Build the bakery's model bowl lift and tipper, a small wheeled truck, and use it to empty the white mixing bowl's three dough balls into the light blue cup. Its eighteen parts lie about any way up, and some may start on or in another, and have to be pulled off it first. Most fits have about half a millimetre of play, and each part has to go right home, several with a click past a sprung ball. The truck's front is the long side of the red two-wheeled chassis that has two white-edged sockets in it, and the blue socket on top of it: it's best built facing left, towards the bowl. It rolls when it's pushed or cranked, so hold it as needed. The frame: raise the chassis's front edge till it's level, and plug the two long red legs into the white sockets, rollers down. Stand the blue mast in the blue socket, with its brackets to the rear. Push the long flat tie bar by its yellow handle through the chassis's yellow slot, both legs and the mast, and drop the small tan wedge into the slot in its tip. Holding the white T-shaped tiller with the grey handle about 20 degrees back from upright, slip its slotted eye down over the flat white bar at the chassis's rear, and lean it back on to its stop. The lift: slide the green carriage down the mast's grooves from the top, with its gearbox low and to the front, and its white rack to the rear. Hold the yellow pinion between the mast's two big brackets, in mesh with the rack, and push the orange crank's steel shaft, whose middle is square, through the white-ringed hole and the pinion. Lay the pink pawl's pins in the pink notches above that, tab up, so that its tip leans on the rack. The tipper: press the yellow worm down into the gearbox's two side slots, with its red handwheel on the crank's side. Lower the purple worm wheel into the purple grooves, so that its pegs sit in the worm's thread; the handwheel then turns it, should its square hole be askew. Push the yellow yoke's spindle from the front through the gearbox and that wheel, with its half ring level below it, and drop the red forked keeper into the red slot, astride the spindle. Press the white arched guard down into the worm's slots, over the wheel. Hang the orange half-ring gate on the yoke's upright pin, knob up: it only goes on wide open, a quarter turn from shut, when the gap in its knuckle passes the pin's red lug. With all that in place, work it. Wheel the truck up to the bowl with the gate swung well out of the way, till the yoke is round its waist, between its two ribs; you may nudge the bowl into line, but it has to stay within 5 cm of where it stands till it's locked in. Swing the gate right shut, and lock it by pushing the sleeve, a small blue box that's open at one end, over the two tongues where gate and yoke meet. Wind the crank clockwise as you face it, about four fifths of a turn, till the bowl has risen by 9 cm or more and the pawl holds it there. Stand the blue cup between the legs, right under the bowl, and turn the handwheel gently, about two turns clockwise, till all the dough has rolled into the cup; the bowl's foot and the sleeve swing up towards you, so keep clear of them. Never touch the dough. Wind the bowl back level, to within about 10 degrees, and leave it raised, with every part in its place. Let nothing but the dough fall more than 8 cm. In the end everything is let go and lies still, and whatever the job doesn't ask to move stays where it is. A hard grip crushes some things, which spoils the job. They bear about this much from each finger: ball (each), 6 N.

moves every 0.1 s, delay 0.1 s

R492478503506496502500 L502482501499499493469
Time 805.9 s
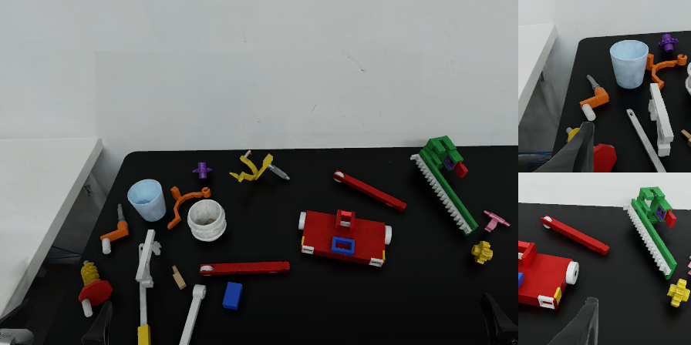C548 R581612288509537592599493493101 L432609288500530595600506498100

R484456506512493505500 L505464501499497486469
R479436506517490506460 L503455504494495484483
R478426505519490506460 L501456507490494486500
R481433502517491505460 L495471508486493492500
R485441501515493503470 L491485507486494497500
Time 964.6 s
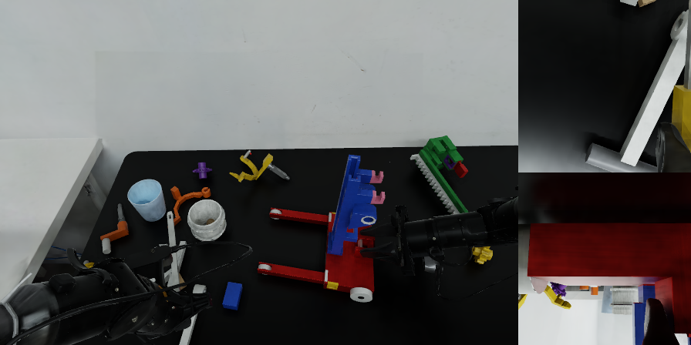C548 R545647332415548519479500402036 L463640295505596528596488524018

L541481496502501494490
L541482494502501494490
L541482492501501495490
L540483489500501495490
L540485487500501496490
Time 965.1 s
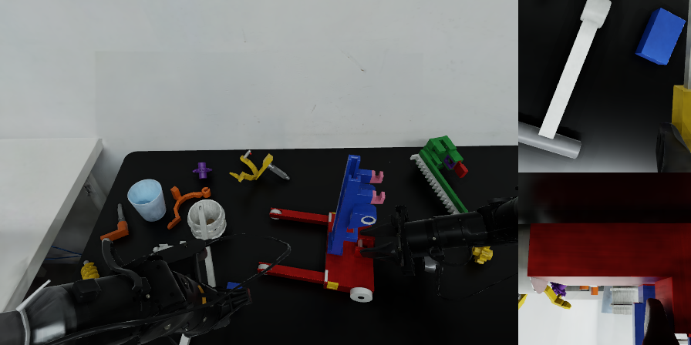C548 R545647332415548519479500402036 L480632294514594531595479522018

L540488486499502497490
L539493483499503498490
L538497481498504500490
L537500479498504501490
L535505477499506503490
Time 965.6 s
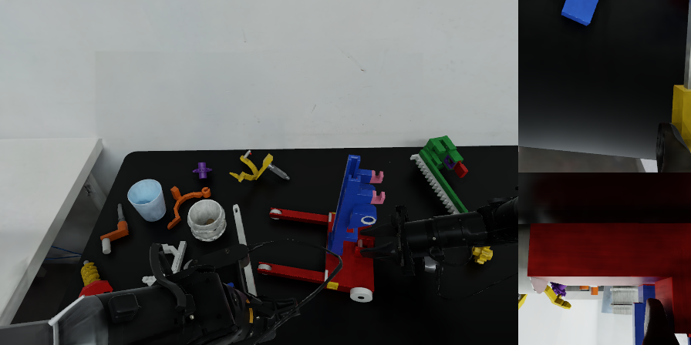C548 R545647332415548519479500402036 L497626287520594529595474518018

L534510475499507504490
L532513474499508505490
L528519474499509506490
L525523473500510507490
L522527473500510508490
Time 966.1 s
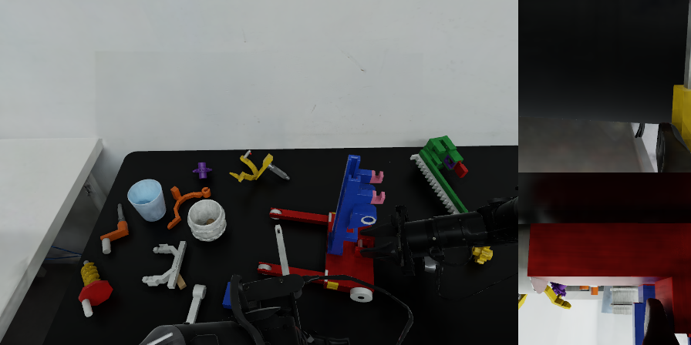C548 R545647332415548519479500402036 L511630276519595525597478509018

L518530473500511509490
L514533473500511509490
L511534473501512509490
L507524482501508506490
L504522485501508505490
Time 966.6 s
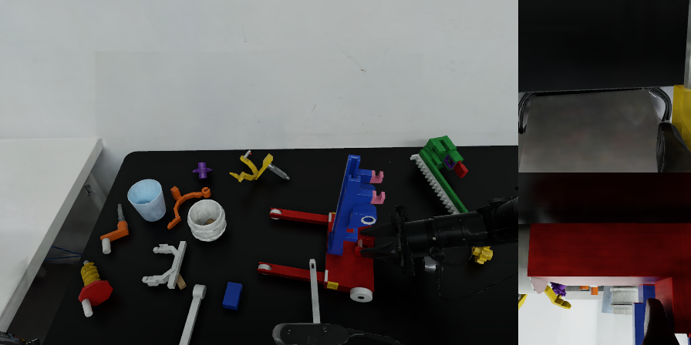C548 R545647332415548519479500402036 L517642264512597521599489495018

L503521487501508505490
L503522486501508505490
L503521487501508504490
L503517490501507503490
L503514492501506502490
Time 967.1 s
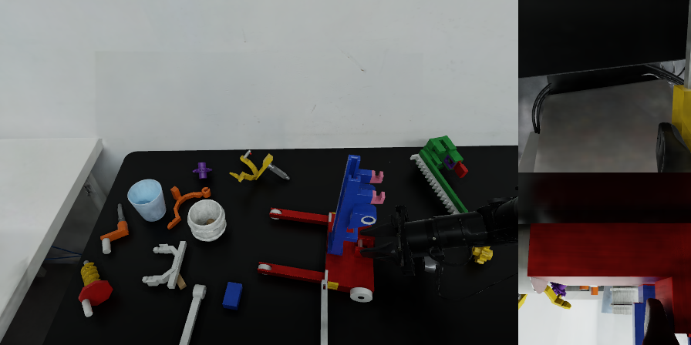C548 R545647332415548519479500402036 L518650258507598521599496486018

L502512494501505502490
L502510495500504502490
L502510497500503501490
L502511498
L501512499
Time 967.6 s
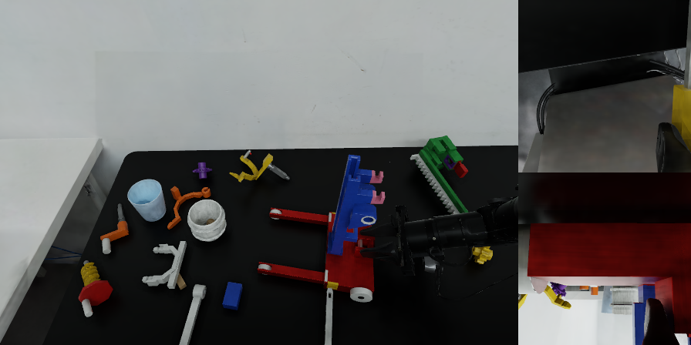C548 R545647332415548519479500402036 L518653256505598521599498483018

L500511499
L500508499
L499506499
L498506499
L498505499
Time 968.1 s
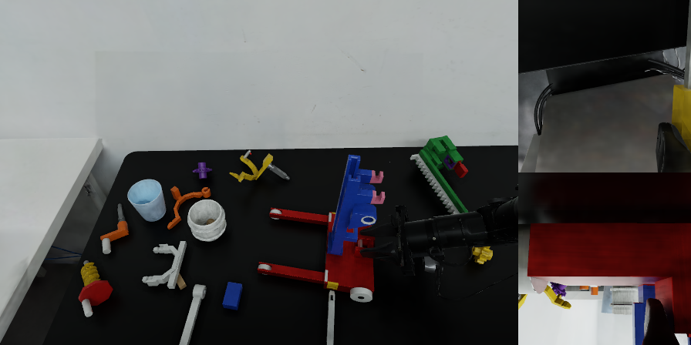C548 R545647332415548519479500402036 L519655256506598520598498482018

L498505499
L498504500
L498503500
L497502500
L498502500
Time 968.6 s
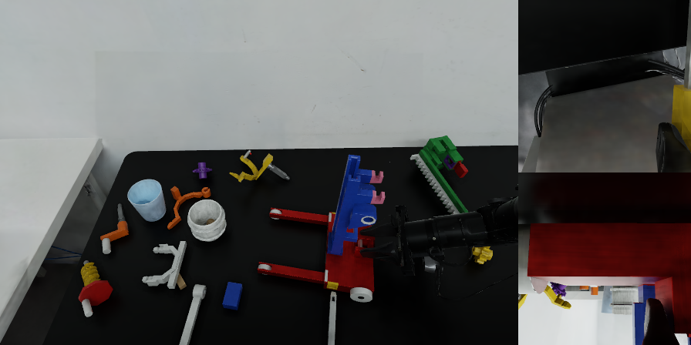C548 R545647332415548519479500402036 L519656256506598521598498481018

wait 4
L500499502
L500499503
L500499505
L500499506
L501499506
L501499506
L501499506
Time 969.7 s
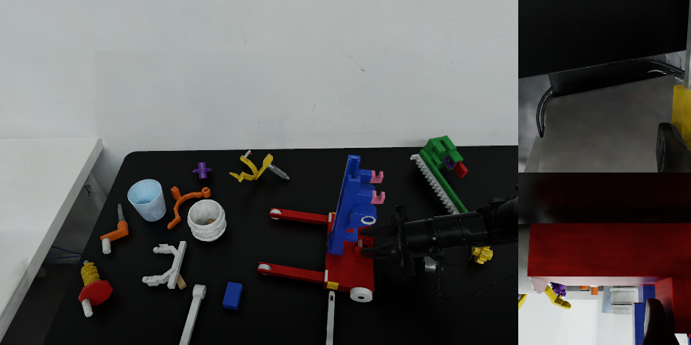C548 R545647332415548519479500402036 L518656257506598521598498481018

L502499506
L502499506
L503499506
R499500499 L504498508
R499500498 L505498509
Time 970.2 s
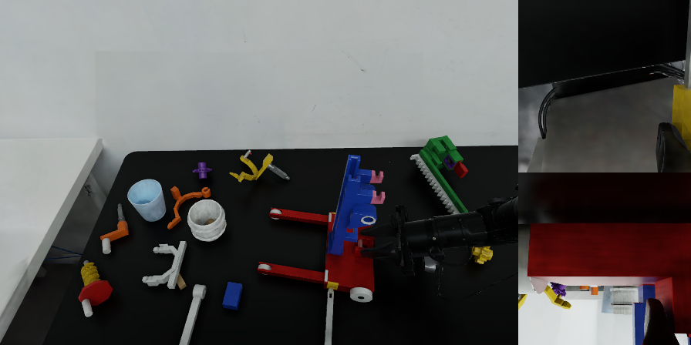C548 R545647332415548519479500402036 L518656258505598521598499481018

R499500498500500501490 L505498510
R498500497 L506497510
R498500496499498501490 L506497510501500498490
R498500495 L507497510
R498500495 L508497511
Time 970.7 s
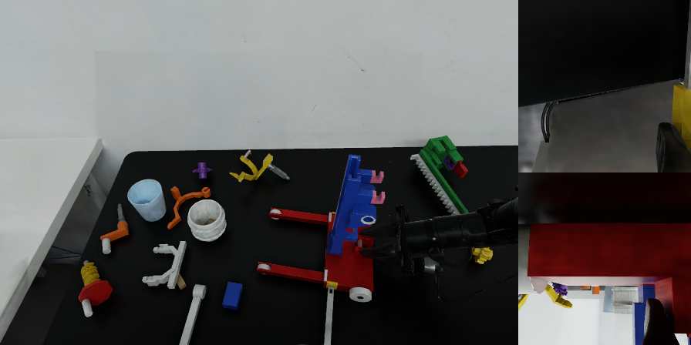C548 R545647332414548520478500402036 L518657261505598521598500480018

R498500495 L508496513
R498500495 L508496514
R498500495 L507496514
R498500496 L507496513
R498500496 L507496511
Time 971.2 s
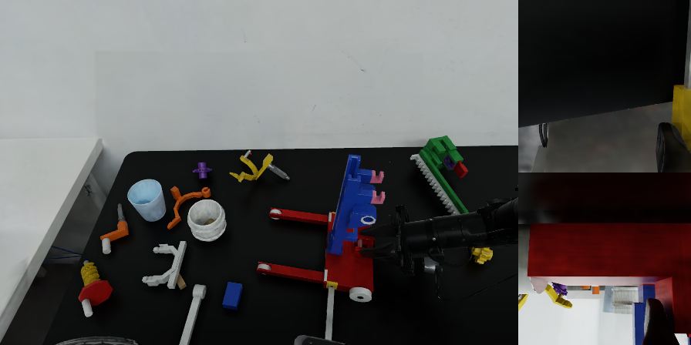C548 R545647332414548520478500402036 L519657264505598521598499480018

R498500496 L507496511
R498500497 L507496511
R498500497 L507496512
R498500497 L507496512
R498500497 L508496512
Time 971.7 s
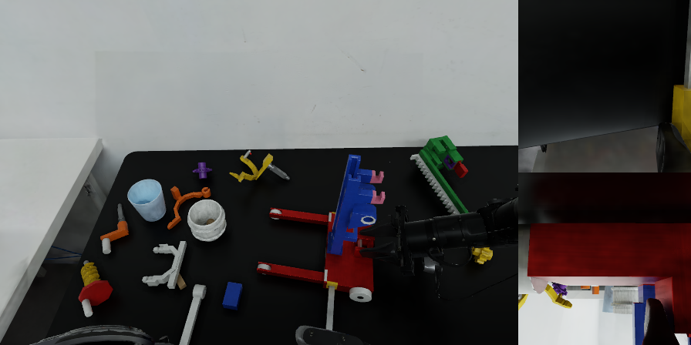C548 R545647332414548519478500402036 L520657267506597522598499481018

R498500497 L507496510
R498500497 L507496509
R498500497 L507496510
R498500498 L507496511
R499500498 L507496512
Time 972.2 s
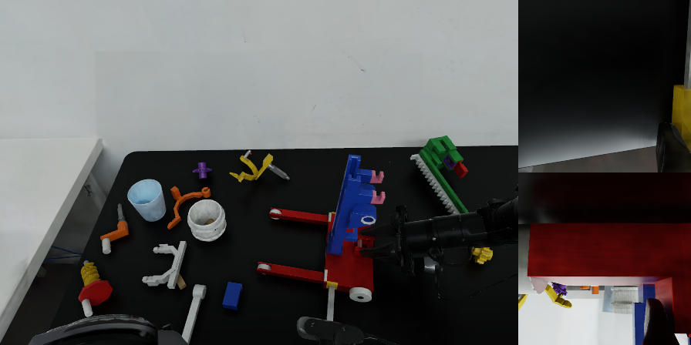C548 R545647332414548519478500402036 L521657270506597522598498481018

R499500498 L507496511
R499500498 L506496509
R499500498 L506496509
R499500498 L506496510
L506496511
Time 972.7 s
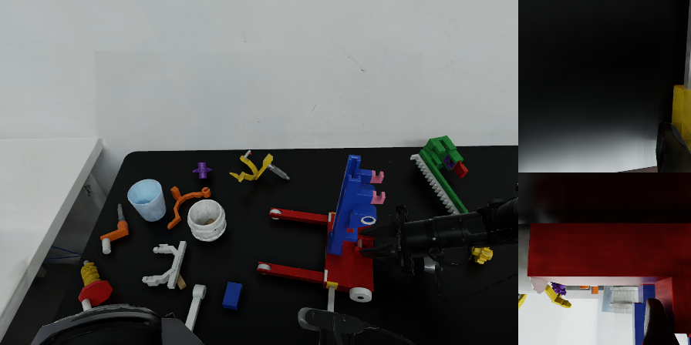C548 R545647332414548519478500402036 L522657274506597522598498481018

L506496512
L506496512
L506496509
L506496509
L506496510
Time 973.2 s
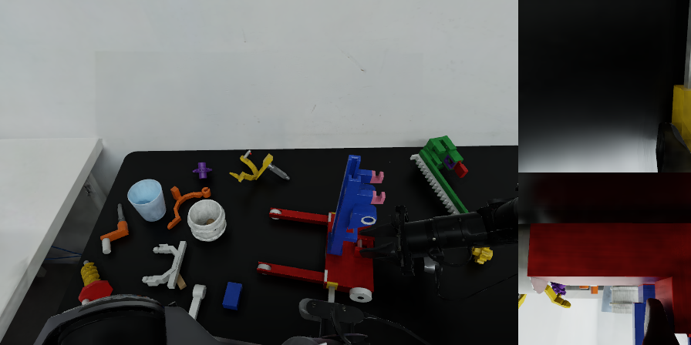C548 R545647332414548519479500402036 L522657277506597521598498481018

L506495511
L506496511
L507495512
L506496510
L506496510
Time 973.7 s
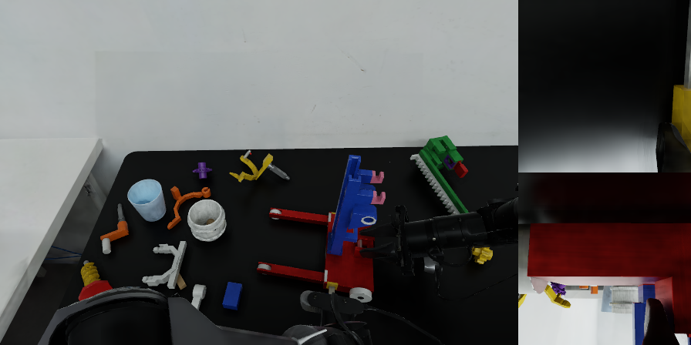C548 R545647332414548519479500402036 L523657280506598521598498481018

L506495510
L506495511501500499490
L506496512
L506496512
L506495510
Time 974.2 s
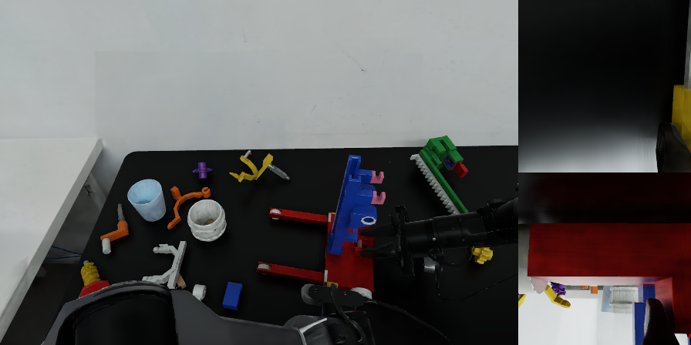C548 R545647332414548519479500402036 L524657283506597522598498482018

L505495508
L504495506
L504495505
L505495504
L505495504
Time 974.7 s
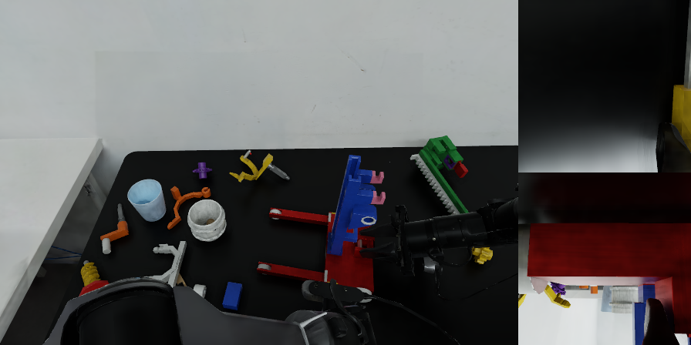C548 R545647332414548519479500402036 L524657284506597522598498482018

L504496503
L503496502
L503497502
L502497502
L502497502
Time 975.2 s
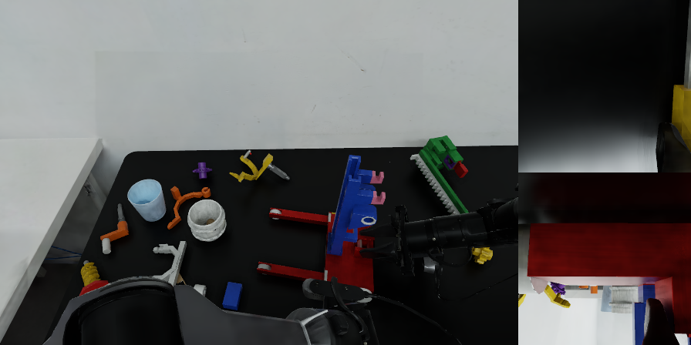C548 R545647332414548519479500402036 L524657285505598521598499481018

L502498501
L502498501
L502498501
L502498501
L502498501
L502498501
L502498501
L502498501
L502498501
L501499501
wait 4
L502499503
L502499506
L502499508
L503499511
L503499513
L504499514
L504499516
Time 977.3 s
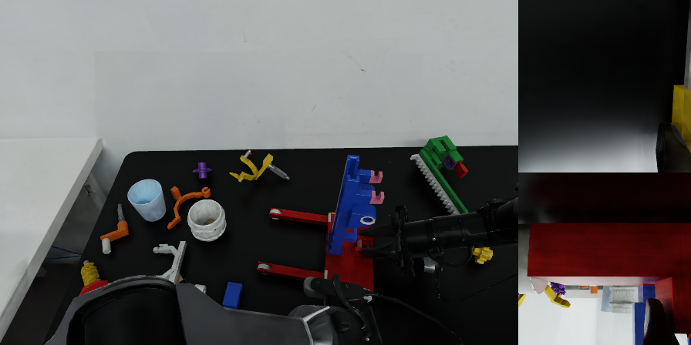C548 R545647332414548519479500402036 L524656285504598520598500482018

L505499519
L505498521502501497490
L505498519
L504499516
L504499513
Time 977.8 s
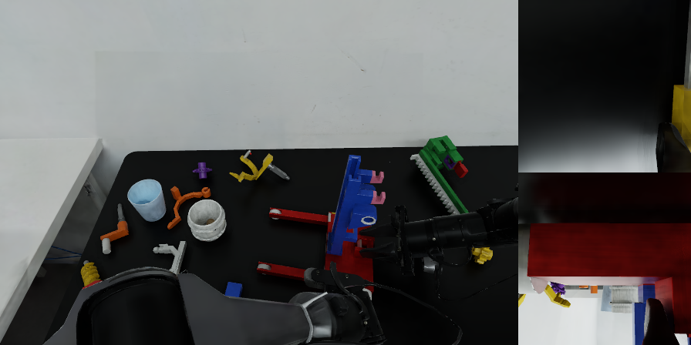C548 R545647332414547519479501402036 L525656289505598521598499482018

L504499513
L504499513
L504498514
L504498513
L504498512
